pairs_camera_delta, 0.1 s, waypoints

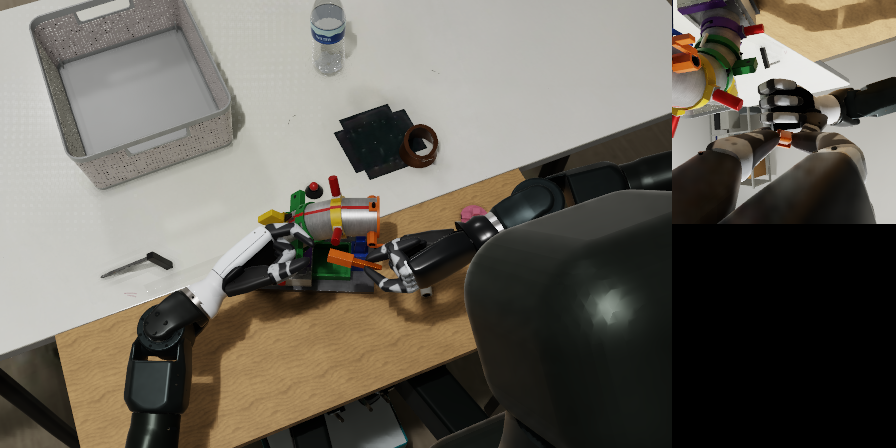R 40 55 959, -87 10 49, -21 81 -54, 7, tips -22 61 214, -15 87 208, -21 60 145, -42 70 137, -64 81 133. L -35 38 962, 87 -19 -46, 18 -74 64, 20, tips 24 97 184, 18 139 182, 26 99 132, 45 106 120, 66 117 112. Camera 1107, 0 -48 -88

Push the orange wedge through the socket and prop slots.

R: position x=+1 y=-8 z=-4 rotation rx=+2.7 ry=-0.8 rz=-0.3 grip=-7 thumb thumb_x=+0 thumb_y=+0 thumb_z=+0 index index_x=+0 index_y=+0 index_z=+0 | L: position x=+13 y=-4 z=+1 rotation rx=-0.2 ry=+0.5 rz=+1.6 grip=+9 thumb thumb_x=+0 thumb_y=+0 thumb_z=+0 index index_x=+0 index_y=-1 index_z=+0
